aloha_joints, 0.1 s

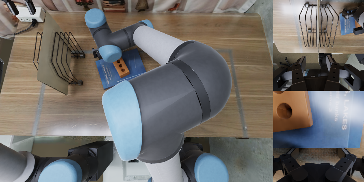R joints -157 -53 93 -130 -90 186, 550 132 11, 0 0 -100, -30 95 0, 85. L joints -184 -65 54 -49 -91 -3, 535 346 364, -50 0 -87, 0 -100 0, 45. Camera 147 -4 756, 26 -1 -97, -4 -100 0
[-3.204, -1.135, 0.943, -0.858, -1.597, -0.053, 0.53, -2.738, -0.929, 1.623, -2.264, -1.570, 3.241, 1.00]

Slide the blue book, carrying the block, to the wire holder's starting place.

[-3.204, -1.135, 0.943, -0.858, -1.597, -0.053, 0.53, -2.703, -1.057, 1.844, -2.356, -1.570, 3.031, 1.00]
